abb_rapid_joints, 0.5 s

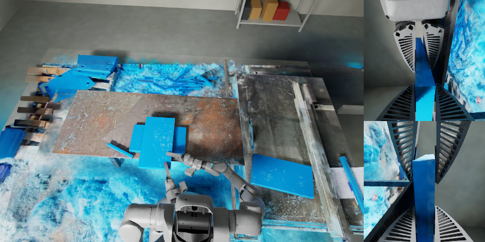R joints -25 -27 -60 -61 -73 35 -33, 462 151 54, 27 96 -11, 3 11 99, 36. L joints 85 2 37 -96 76 53 34, 386 166 54, 94 33 -11, -11 -4 -99, 39. Camera -118 47 1459, 53 2 -85, 6 -100 1
T_ROB_R: MoveAbsJ [-24.7,-27.1,-60.0,-61.3,-73.0,35.1,-32.5], vmax, fine, tool0;
T_ROB_R: g_MoveTo 36.2;
T_ROB_L: MoveAbsJ [85.3,1.6,37.0,-96.1,76.5,53.4,33.9], vmax, fine, tool0;
T_ROB_L: g_MoveTo 38.6;

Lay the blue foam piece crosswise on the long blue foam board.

T_ROB_R: MoveAbsJ [-23.7,-25.2,-61.0,-57.1,-74.1,35.3,-35.4], vmax, fine, tool0;
T_ROB_R: g_MoveTo 25.5;
T_ROB_L: MoveAbsJ [84.3,0.9,36.2,-93.5,75.0,52.2,36.0], vmax, fine, tool0;
T_ROB_L: g_MoveTo 28.5;
